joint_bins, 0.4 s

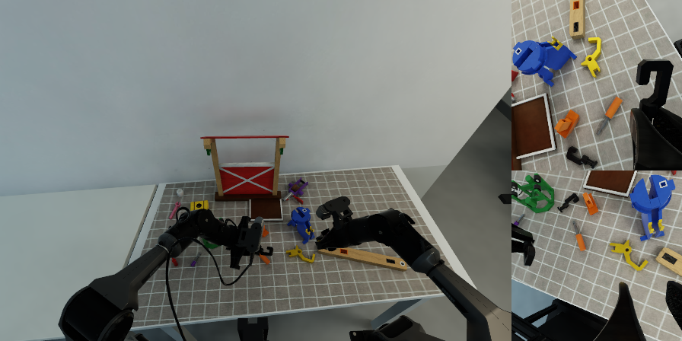R joints 24 64 -53 11 56 0, 234 -171 213, 36 29 -89, 39 -91 -14, 31. L joints -30 87 -63 -36 54 90, 239 24 160, 3 -58 -82, -94 27 -22, 13. Camera -101 43 889, 67 -4 -75, -6 -100 0

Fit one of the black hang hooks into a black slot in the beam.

173 112 127 138 107 215 64 124 114 144 79 105 124 0
